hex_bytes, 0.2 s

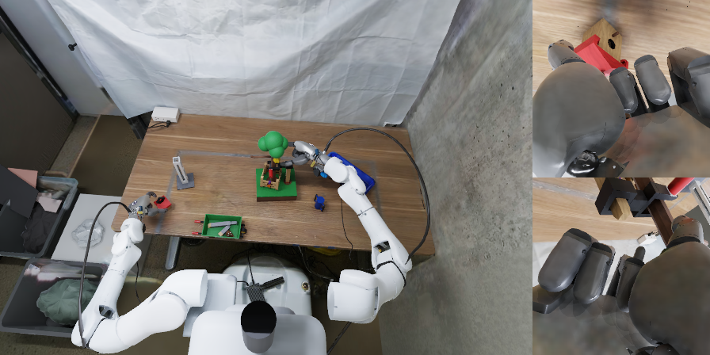R 90 1046 725, -73 68 -3, 4 -1 -100, 49, tips -35 -137 237, -31 -197 238, -7 -141 131, 15 -145 126, 32 -145 125. L -469 1239 592, 29 92 27, -69 1 72, 82, tips -58 116 239, -58 209 238, -17 134 146, 1 139 144, 16 149 121. Camera 1299, 2 86 51, 100 -2 0

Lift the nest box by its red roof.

80080080080080080072C80080080080080080080080080080080080080080080080280084B8008008001D0800800800800800800800800800800800800800800800
